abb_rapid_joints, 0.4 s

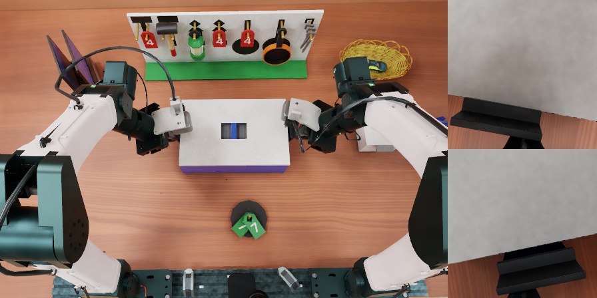R joints 5 103 64 -44 -27 -70, 327 -144 69, 7 47 -88, 97 -22 -5, 0. L joints -3 105 65 -46 28 76, 326 155 68, 4 -48 -88, -99 -16 4, 0. Camera 56 26 795, 32 1 -95, -1 -100 -1
T_ROB_R: MoveAbsJ [5.2,103.4,64.0,-43.8,-27.2,-70.0], vmax, fine, tool0;
T_ROB_R: g_MoveTo 0.0;
T_ROB_L: MoveAbsJ [-3.4,104.8,64.8,-45.9,28.2,76.4], vmax, fine, tool0;
T_ROB_L: g_MoveTo 0.0;

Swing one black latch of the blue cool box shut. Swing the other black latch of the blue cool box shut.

T_ROB_R: MoveAbsJ [7.1,101.0,66.3,-45.2,-27.8,-68.0], vmax, fine, tool0;
T_ROB_L: MoveAbsJ [-4.8,102.1,66.9,-46.8,28.3,73.0], vmax, fine, tool0;
T_ROB_L: g_MoveTo 0.5;
